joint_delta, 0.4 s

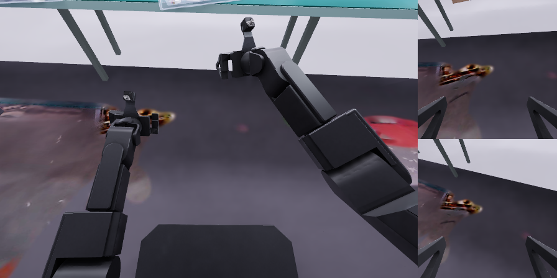R joints -37 11 35 -77 -36 -8 48, 717 -45 -12, 70 42 -58, 41 -90 -15, 99. L joints 6 -8 0 86 1 -1 -34, 612 269 -140, 85 8 -53, 1 -99 -13, 99. Torso joints 160. Base. Camera 215 23 372, 51 1 -86, 1 -100 -1

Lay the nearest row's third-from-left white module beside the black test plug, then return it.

R310513713560296458582500 B500500500
